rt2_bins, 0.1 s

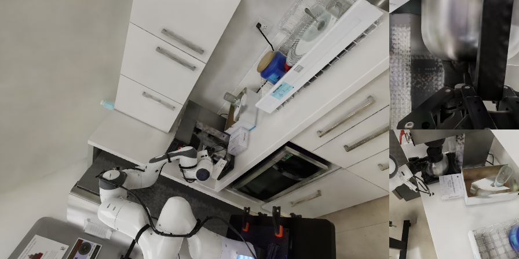R 514 386 164, 64 72 -26, -75 66 0, 24. Camera 0 -766 542, 49 86 -16, 30 -34 -89

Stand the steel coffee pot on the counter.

0 128 128 131 132 125 132 255
